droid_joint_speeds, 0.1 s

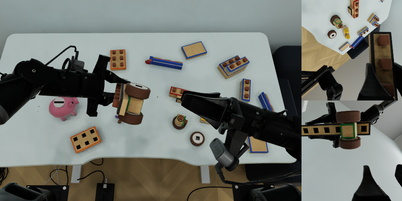R joints 12 52 -30 -76 -63 -57, 169 -67 465, 31 95 11, -55 8 83, 42. L joints -19 77 -51 -55 48 -47, 263 74 324, 24 -73 -64, 77 -26 58, 31. Camera -3 6 854, 40 -1 -92, 0 -100 1

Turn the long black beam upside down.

[-0.13, 0.04, -0.09, 0.04, 0.23, 0.13, 0.58, 0.19, -0.02, 0.12, 0.25, -0.08, 0.20, 1.00]
